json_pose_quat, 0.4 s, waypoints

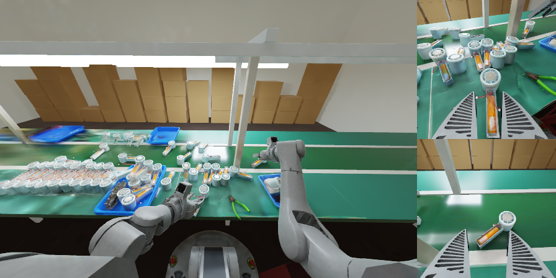R 548 -328 125, 74 -4 -67, -6 -100 0, 84. L 268 88 72, 69 -31 -65, -41 -91 0, 54. Base. Camera -116 26 638, 87 1 -50, 2 -100 1
{"right": {"position": [0.548, -0.328, 0.125], "rotation": [0.012, 0.912, -0.028, 0.408], "gripper": 0.084}, "left": {"position": [0.268, 0.088, 0.072], "rotation": [0.086, 0.889, -0.190, 0.409], "gripper": 0.054}, "base": [0.000, 0.000, 0.000]}

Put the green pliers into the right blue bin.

{"right": {"position": [0.444, -0.280, 0.139], "rotation": [-0.030, 0.916, 0.073, 0.394], "gripper": 0.074}, "left": {"position": [0.271, 0.128, 0.111], "rotation": [0.086, 0.889, -0.190, 0.407], "gripper": 0.055}}
